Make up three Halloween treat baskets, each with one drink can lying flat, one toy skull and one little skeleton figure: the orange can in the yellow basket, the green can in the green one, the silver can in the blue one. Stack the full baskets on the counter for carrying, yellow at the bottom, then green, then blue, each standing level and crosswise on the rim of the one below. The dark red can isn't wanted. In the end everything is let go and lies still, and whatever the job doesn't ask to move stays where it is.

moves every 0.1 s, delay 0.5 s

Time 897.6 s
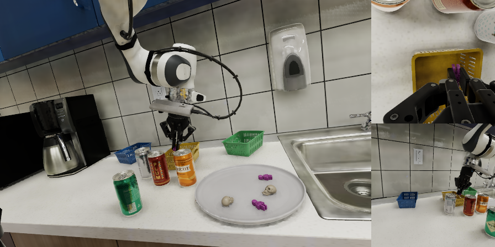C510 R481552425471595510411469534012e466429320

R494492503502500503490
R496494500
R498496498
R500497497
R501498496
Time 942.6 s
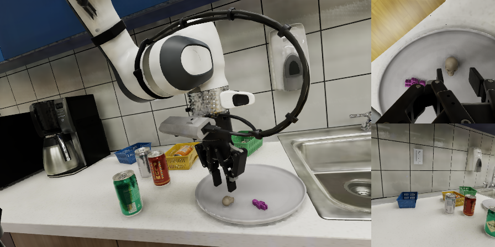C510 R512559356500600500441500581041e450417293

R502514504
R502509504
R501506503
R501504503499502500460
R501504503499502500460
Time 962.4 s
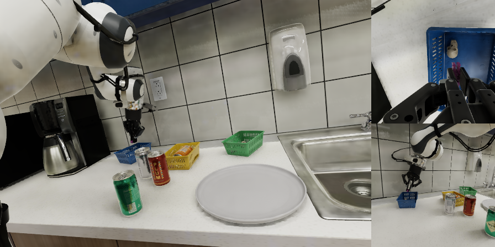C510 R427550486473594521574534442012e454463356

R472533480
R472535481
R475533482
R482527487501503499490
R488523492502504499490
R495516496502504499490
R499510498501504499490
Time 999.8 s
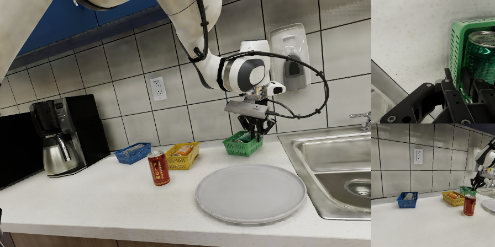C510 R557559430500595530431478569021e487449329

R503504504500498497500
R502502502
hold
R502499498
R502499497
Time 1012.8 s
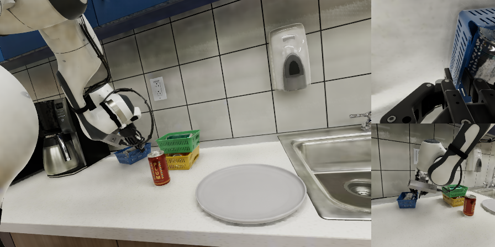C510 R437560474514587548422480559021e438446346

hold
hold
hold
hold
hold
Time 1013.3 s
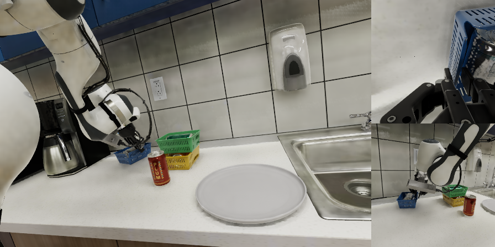C510 R436560474515586548423480560021e437446346

hold
R500499500500500500479
R500499500500500500479
R500500500500500500483
R500500500500500500493
R501487499500499500493
R502475498500499500493
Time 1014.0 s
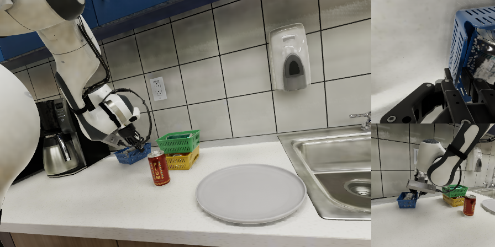C510 R436560474515586548423479560019e437446346

R508458494
R514443489499497500493
R524433480498495500493
R531430471498494500493
R535432462497493501493
R535435456497492501493
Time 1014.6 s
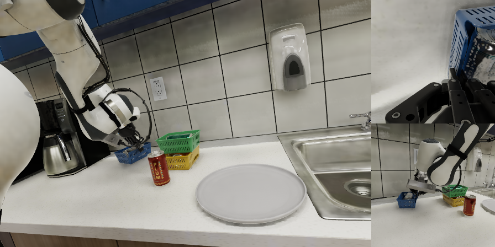C510 R437559475515586549423479560007e438445345

R536444451497491501493
R537452449497491500493
R542467446497491500493
R545478444497491500493
R548487443497491500493
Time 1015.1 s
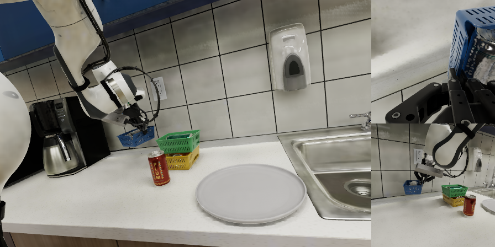C510 R448538473513585551420478557007e444436336

R549492444498491499493
R550493445499491499493
R549493447501490499493
R548494449501490499493
R547494451501491499493
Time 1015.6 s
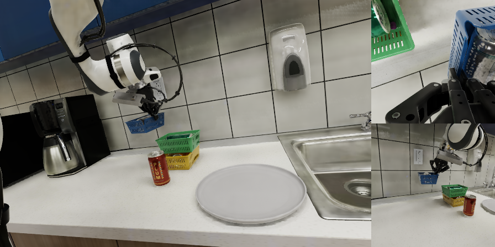C510 R466525460508586550416478550007e450426322

R537496458501492499493
R527498464501493499493
R511499474500494500493
R500499482500495500493
R492496488500496501493
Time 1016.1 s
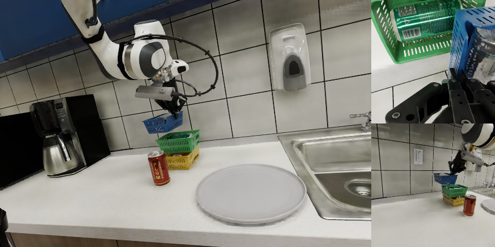C510 R489525444503587549412479543007e454422313

R489494491501496501493
R490492492501497501493
R491492492
R493492492
R493492492
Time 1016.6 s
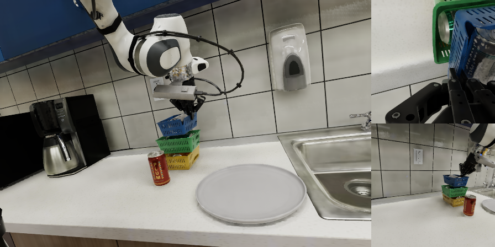C510 R501528435502587550410480539007e455421310

R494492492
R495494493
R497496496
R498499498
hold
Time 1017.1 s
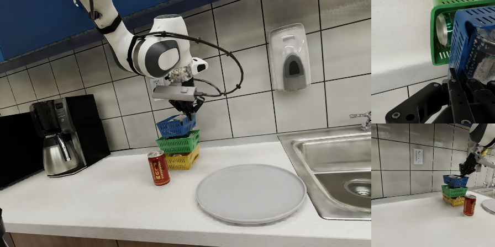C510 R500528435501586550410479538007e455421309

R501502501
R502502502
R502501503
R501501503
R501501503
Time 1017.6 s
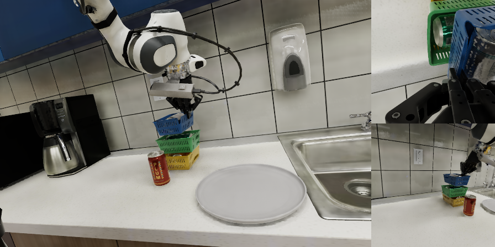C510 R498525433500586550409479536007e453420307

R501501503
R501501503
R501501503
R500504503
R500507504
R500509504
R500510505
R500509505
R500507506
R501504506
R501503505
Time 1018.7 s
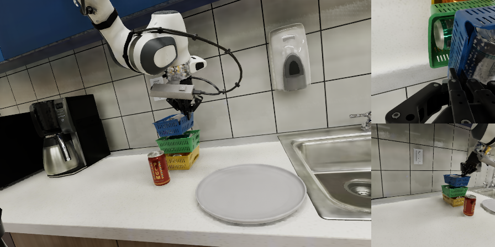C510 R498526432500587550409479536007e453420307

R501501505
R501501505
R501501505
R500501505
R500501504
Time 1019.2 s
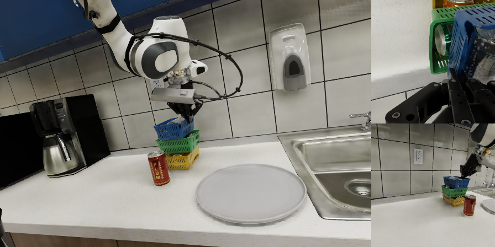C510 R498530432499587549409479536007e454421308

R500500503
hold
hold
hold
hold
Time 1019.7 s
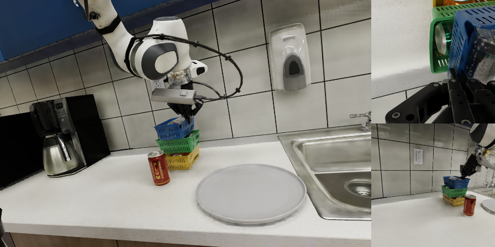C510 R498530433500587550409479536007e454421309

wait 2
R500500499500500500515
R500500499500500500515
R500500499499500500514
R500502498499500500505
R501496497
R503489496
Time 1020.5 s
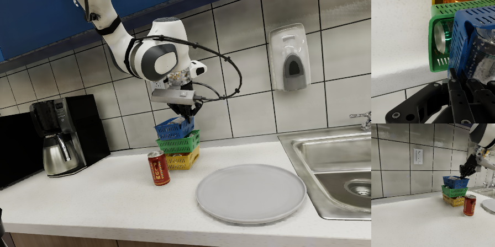C510 R498530433500586551409479536007e455421309

R505481494500500504506
R505475491501500508506
R509476481503499513506
R514479472505499516500
R523487459505499515514
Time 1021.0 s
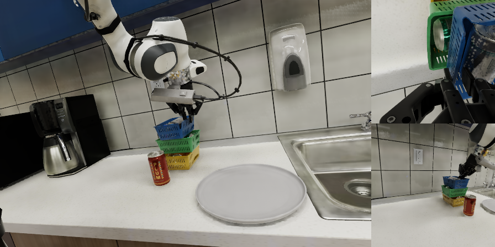C510 R498529434500586551409479536022e455421309

R529494450504498513513
R529497446502498508530
R526499444501499505521
R516499453500499503527
R507498462500499502519
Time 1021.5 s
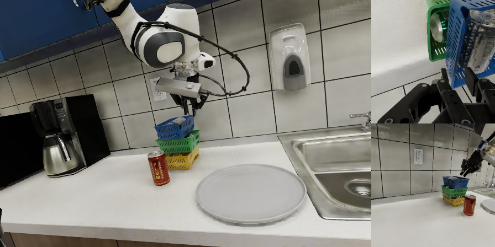C510 R502523431490583555413466536031e454420306

R498498474499499501510
R494498482
R491498487
R492499488
R492499489
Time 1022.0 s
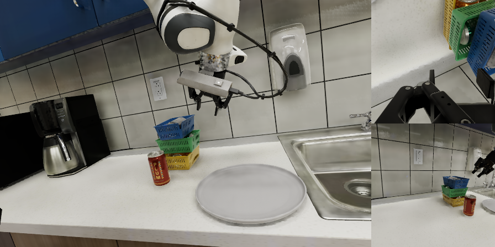C510 R516522416483579558416457534064e455419301

R492500489
R494499490
R496499492
R499499495
R500500498
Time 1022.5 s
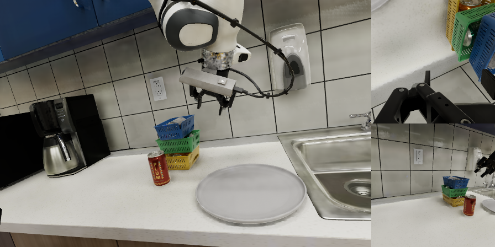C510 R517522413483579558416457534070e454418299

hold
R500502502
R500502502
R501501502
R502501501
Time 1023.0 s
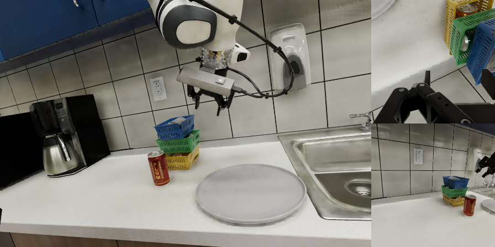C510 R515521410482580558416457534070e452418298

R502501501
R502501501
R502501501
R501501501
R501501501
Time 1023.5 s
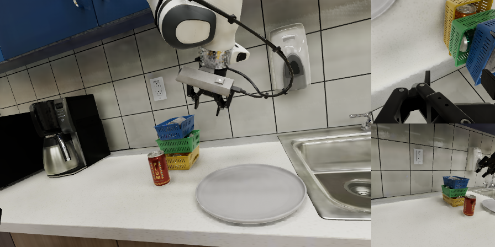C510 R514521410482580558416457534070e451417298

R501501501
R501501501
R501501501
R501501502
R501501502
R501500502
R502499502
R502499502
R501499501
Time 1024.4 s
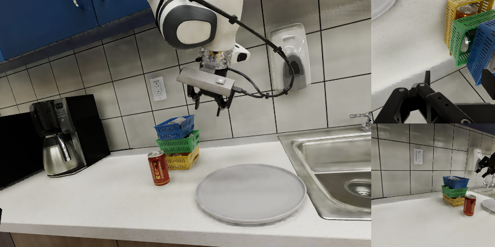C510 R515522410482580557416457534070e452418298

done
